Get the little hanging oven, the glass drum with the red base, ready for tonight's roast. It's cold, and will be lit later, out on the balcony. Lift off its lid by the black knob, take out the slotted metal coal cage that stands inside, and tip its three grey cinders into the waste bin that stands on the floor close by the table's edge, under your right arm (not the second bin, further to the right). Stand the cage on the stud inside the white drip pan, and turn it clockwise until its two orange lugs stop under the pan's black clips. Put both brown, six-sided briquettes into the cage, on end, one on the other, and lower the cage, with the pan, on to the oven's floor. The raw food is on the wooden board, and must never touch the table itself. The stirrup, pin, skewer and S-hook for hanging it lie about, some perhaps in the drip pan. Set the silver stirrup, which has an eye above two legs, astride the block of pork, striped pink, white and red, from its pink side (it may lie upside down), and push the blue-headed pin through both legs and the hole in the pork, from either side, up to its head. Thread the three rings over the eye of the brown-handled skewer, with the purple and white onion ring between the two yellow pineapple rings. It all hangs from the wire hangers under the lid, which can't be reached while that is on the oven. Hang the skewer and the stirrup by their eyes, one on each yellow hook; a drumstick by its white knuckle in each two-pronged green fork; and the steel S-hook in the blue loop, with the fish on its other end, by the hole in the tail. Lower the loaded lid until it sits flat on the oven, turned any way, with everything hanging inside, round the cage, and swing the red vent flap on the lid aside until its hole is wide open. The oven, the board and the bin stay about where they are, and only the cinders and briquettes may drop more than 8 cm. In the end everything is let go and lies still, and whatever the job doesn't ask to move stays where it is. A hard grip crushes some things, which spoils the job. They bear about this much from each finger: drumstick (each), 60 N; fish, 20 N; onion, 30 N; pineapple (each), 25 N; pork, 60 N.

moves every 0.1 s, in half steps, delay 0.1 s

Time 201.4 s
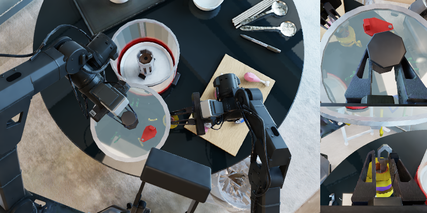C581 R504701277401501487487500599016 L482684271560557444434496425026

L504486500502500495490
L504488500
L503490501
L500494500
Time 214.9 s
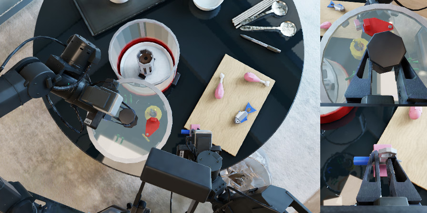C581 R523713268495558581600502505010 L483671271574557464458498409026

R454458474517464506500
R454458472515462507500
R455458472515462507500
R456454474516464509500
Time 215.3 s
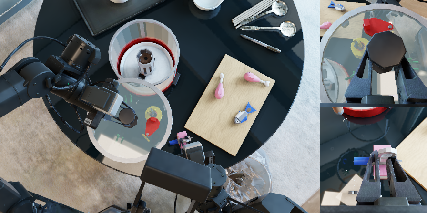C581 R513708262471552580595502532010 L482670271574557465458499409026

R454456474516464509500
R454456474515462507500
R457458475515464507500
R474466488513480506500
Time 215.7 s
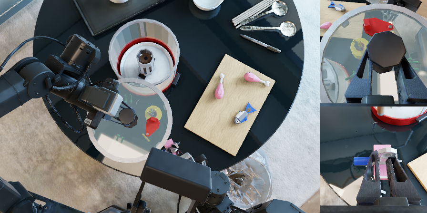C581 R504703256449545573582502557010 L482670271574557465458499409026

R477468496510486505500
R472466500511484507500
R470462500509482507500
R481466505508490505500
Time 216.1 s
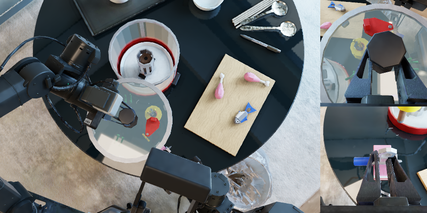C581 R499700253439542567574500567010 L482670271574557465458499409026

R485468512508496505500
R487472516506500504500
R487474517506500504500
R487474517506502504500
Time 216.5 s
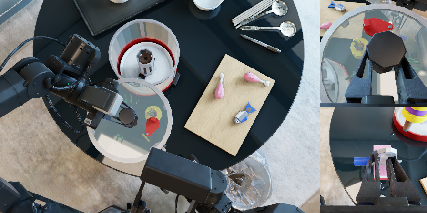C581 R497698254438541567573500568010 L482670271574557465458499409026

R488476519
R487476517
R492480514
R495482510
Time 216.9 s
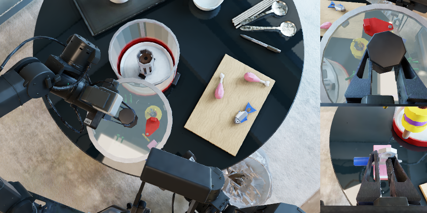C581 R495697256438540567573500568010 L482670271574557465458499409026

R498484507
R498484507
R498484507
R498484507
R500486506
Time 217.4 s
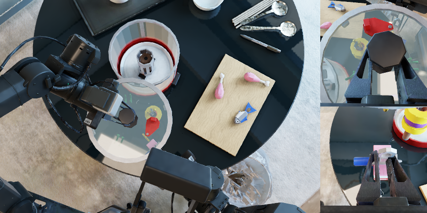C581 R495696257438539568574500568010 L482670271574557465458499409026

R500492504
R501496502
R501496502
hold
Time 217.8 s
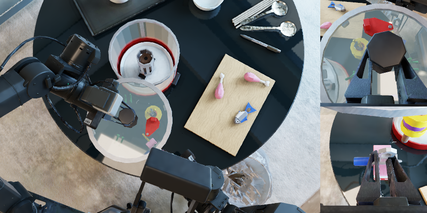C581 R495695257438538568574500568010 L482670271574557465458499409026

hold
R494494507
R486490514498500501500
R482488520
R483490517
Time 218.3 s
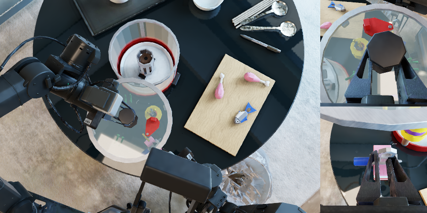C581 R493694259438539568574500568010 L482670271574557465458499409026

R487494511
R488496509
R490496508
R490492508
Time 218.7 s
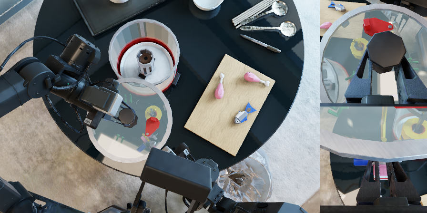C581 R491691261438538568574500567010 L482670271574557465458499409026

R492490507
R495494504
hold
hold
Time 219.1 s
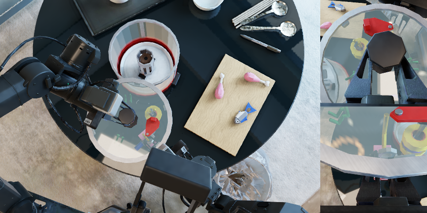C581 R490690262438538568574500568010 L482670271574557465458499409026

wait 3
R500506500
R502510499497500499500
R500508504
R495506508
R493504511
R493508509
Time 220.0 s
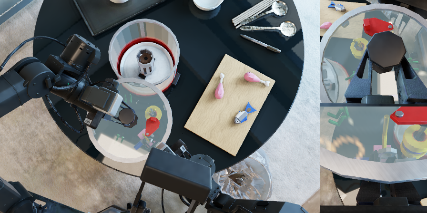C581 R489691263438539568574501568010 L482670272574557465458499409026

R495508510
R493508511
R495510510
R497512510
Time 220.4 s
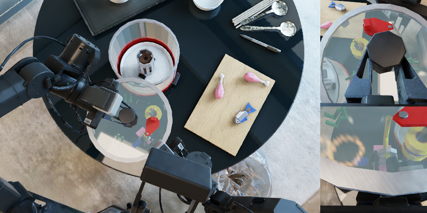C581 R488692265438539568574501567010 L482670272574557465458499409026

R500510504
R501506502
R501504502
R503504501
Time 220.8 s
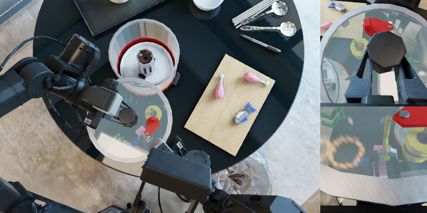C581 R488693265438539568574501567010 L482670272574557465458499409026

R503504501
R503504501
R502504499
hold
R500502500500502500514
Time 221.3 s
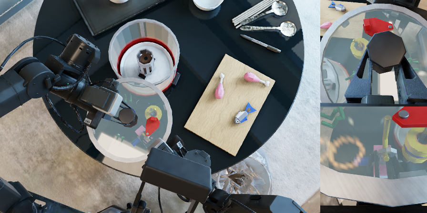C581 R488693265438539568574501567012 L482670272574557465458499409026

R500502500500502500513
R500500500500500500509
hold
hold
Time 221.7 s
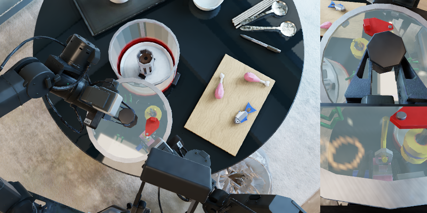C581 R488693266438539568574501567022 L482670271574557465458499409026

hold
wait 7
R520500478
R539498456
R533498462
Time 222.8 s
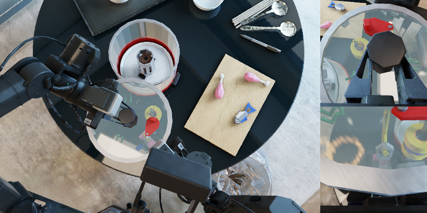C581 R492693261438539568574501567022 L482670271574557465458499409026

R536498465502500499500
R547498459
R562512483501498491500
R563518519501496485500
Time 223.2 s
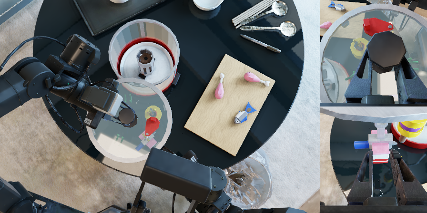C581 R499694255438541567573499568022 L482670271574557465458499409026

R565524544502498482500
R564520547502498482506 L515504505500488500490
R564522547502498482506 L528508513500478500490
R562520547502498482500 L535508513502476499490
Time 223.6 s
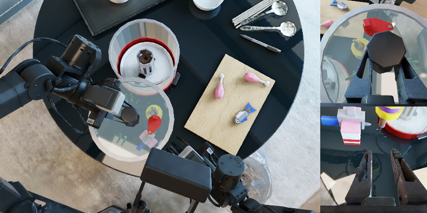C581 R511700263441548565570490571027 L485672273576558470465497406026

R562520547502498482500 L535504513503476497490
R562520547502496482500 L536504512503474497490
R562522547500496483500 L536504512504474499490
R565524549500498483505 L536504512504476499490
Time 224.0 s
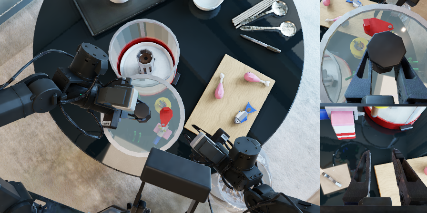C581 R523704271445554564565480573028 L492674276580559485483498401026

R562526547502498482505 L537502514503476497490
R562526545499496481500 L540506515501474497490
R561526544499496481500 L540508515502474499490
R562524547502496482500 L540506515504474499490
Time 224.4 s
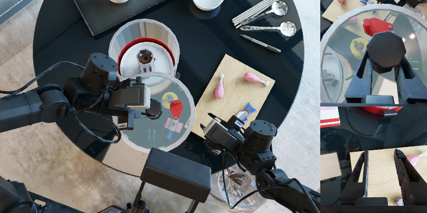C581 R536709280452562562559471575032 L500677279580559501503498400026

R562526545500496483500 L540502517503474497490
R562526545500496483506 L541500519503474497490
R560524546502496482506 L541500519503472497490
R562526545502496482500 L541500519503472497490
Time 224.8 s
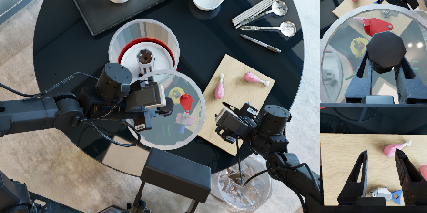C581 R546714287457567561553464577037 L507679281579560514519498402026

R562526545500496483500 L541498519505472496490
R562526545500496483500 L540498521505472496490
R560524546500496483500 L542496521503472497490
R560524546502496482505 L542492523502472495490
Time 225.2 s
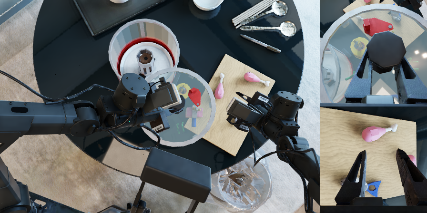C581 R557719295463572559546458579038 L514681284574561529536499407026

R562526545502496482505 L542492523504472494490
R558524542500498483500 L538492522504472494490
R541516530500498489500 L525490516503480497490
R532512524501498491500 L521488516503484497490
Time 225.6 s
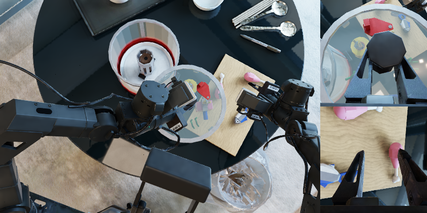C581 R567723303469575559539454580042 L520683286569560540549500413026

R532512522501498491500 L520486518502482495490
R529514521501498491500 L519488516504482494490
R526512518501498491500 L516488513505486496490
R520510514500498494500 L512488515503488497490
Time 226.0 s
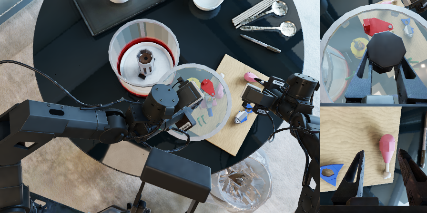C581 R572725306472576558535451580042 L523684288566560545556501417026

R517508513 L510486515502488495490
R515506512500500496500 L507486514503490497490
R514506510 L509486512503490497490
R514506508500498496500 L509486512502490495490
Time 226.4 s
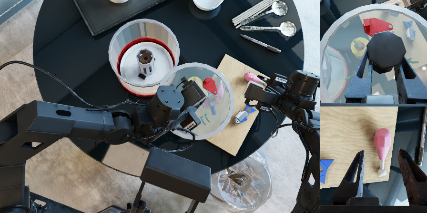C581 R575726308473577558534451580042 L525684289564560548560501420026

R515508507 L506486511502490495490
R508506505 L502486512503492497490
R505502502 L502484512503492497490
R501500502 L500484511503494497490
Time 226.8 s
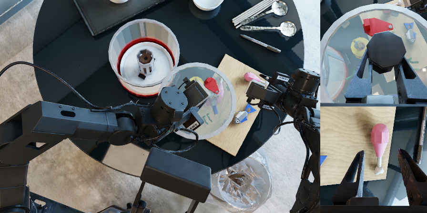C581 R577727309474577558533450580042 L526684289563559550561501421026

L499484509501494497490
L499486509
L499486509
L500492504
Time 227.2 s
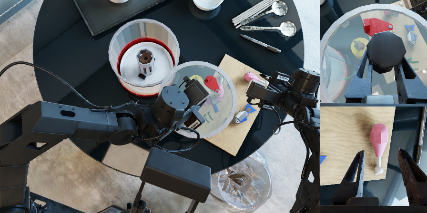C581 R577727309474577558532450580042 L526683290563559551563501422026

L499494503
L499494503
L499496503
L499496503
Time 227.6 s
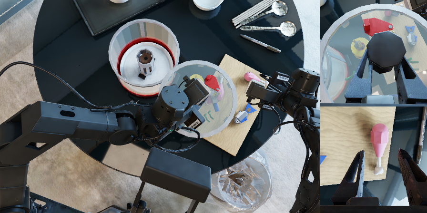C581 R577727309474577558532450580042 L526682290563559551563501422026

hold
hold
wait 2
R493516509499502498500
R485528518
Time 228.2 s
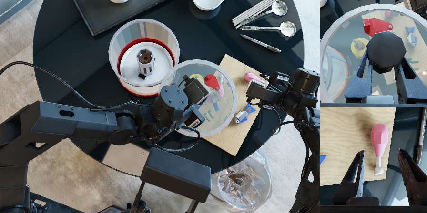C581 R577728310476578558532450580042 L526682290563558552563501423026

R482534520501502502500
R482524515
R490516514
R492510514
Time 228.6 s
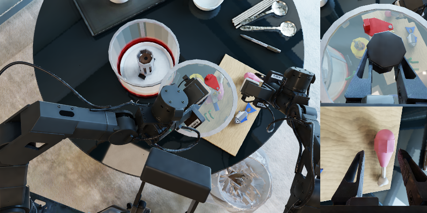C581 R575733313475577558533450580042 L526682290563559552563501423026

R492512514500502500500
R492508507
R492506507
R493508509
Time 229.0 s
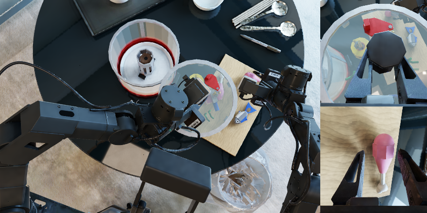C581 R574735315476577559533450580042 L526682290563559552563501423026

R493512511
R492512507
R493508505498502501464
R494508500498500501464
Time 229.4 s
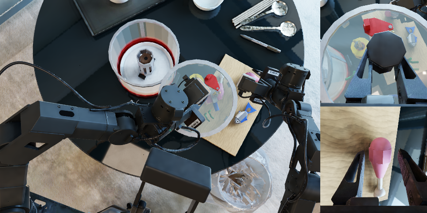C581 R574736316476577559534450579029 L526682290563559552563501423026

R496504500500500500477
R495504498500500500479
R496502500500500500479
R496502500498500501479
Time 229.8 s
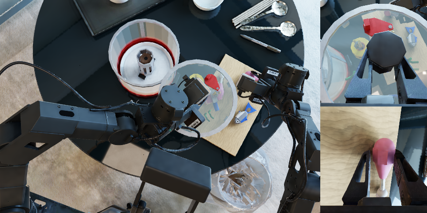C581 R574736316476577559534449579028 L526682290563559552563501423026

hold
R497504497
hold
hold
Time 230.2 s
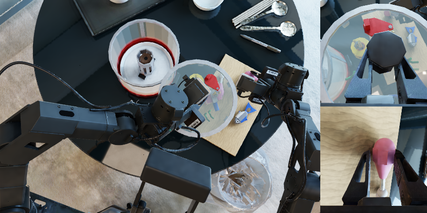C581 R573736316476577559534449579028 L526682290563559552563501423026

R500470500
R500438500
R496430495498510511490
R495426498499518522490
R498452488496522525490
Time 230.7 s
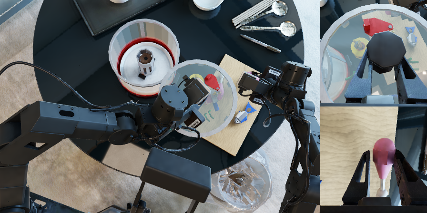C581 R572727315474577558543455579028 L526682290563559552563501423026

R498480482491524527490
R495492481489524528490
R495492481491524529490
R495488481491524529490
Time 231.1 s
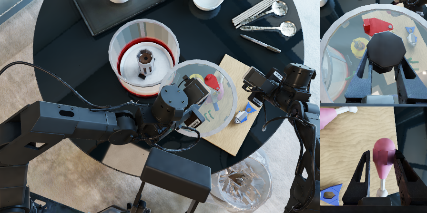C581 R569726311468576556563473573028 L526682290563559552563501423026

R496482482491524527490
R494484483491524527490
R494486483491524527490
R496486482489524528490
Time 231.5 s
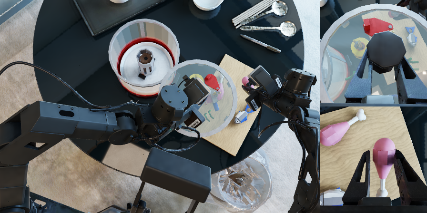C581 R567725307462574556579493562028 L526682290563559552563501423026

R496486482489522528490
R494486483489522528490
R494486483487522528490
R493488481487522528490
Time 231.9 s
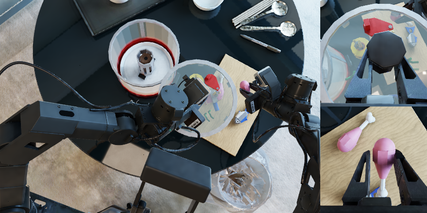C581 R564724303456571555586517548028 L526682290563559552563501423026

R496486482486522526490
R496486482486522526490
R494486483486522526490
R494486483486522526490
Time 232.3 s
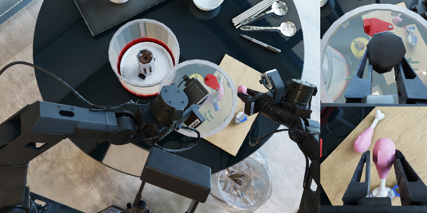C581 R562723299451569554587539530028 L526682290563559552563501423026

R493486481484520527490
R494488483484520527490
R494488483484520527490
R494488485486518525490
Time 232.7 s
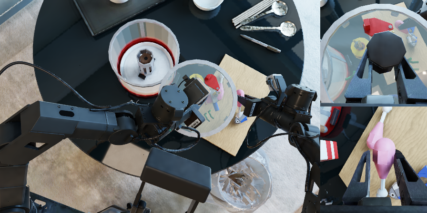C581 R559723296445565553580558511028 L526682290563559552563501423026

R497488486488516519490
R498488490491514516490
R498486490491512516490
R498488490489512517490
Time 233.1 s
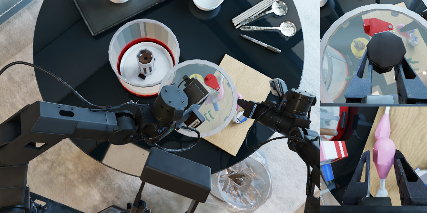C581 R557722293442563552572569497028 L526682290563559552563501423026

R498488490489514517490
R500488496495508510490
R504490499
R505490502
